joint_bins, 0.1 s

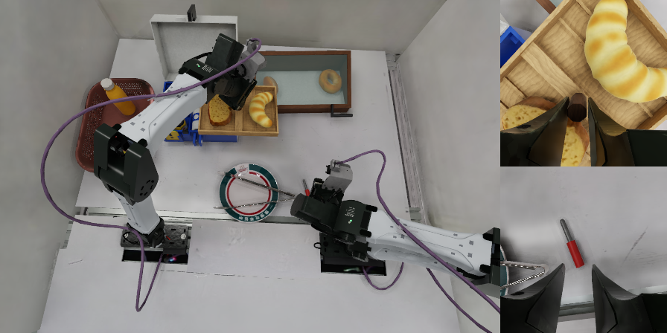R joints 71 56 30 -50 44 75, 143 -185 87, 71 -7 -70, -15 -99 -6, 30. L joints -29 108 96 -41 10 11, 408 64 170, 44 -41 -80, -67 -74 1, 18. Camera -26 25 839, 31 0 -95, 5 -100 2

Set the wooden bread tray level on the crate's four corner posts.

131 135 129 129 128 131 87 138 126 126 126 135 136 0
